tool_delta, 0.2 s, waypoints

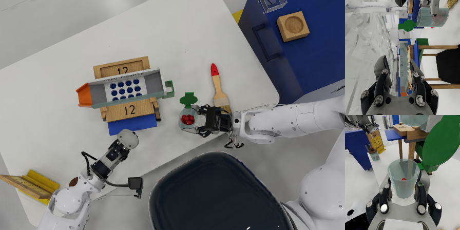R 43 1142 223, -99 10 12, 12 2 99, 63. L -112 1034 151, 68 1 73, 0 100 -1, 49. Camera 1299, 0 98 20, 100 0 0

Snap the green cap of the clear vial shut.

R522477497516499498459 L509471522500506501501
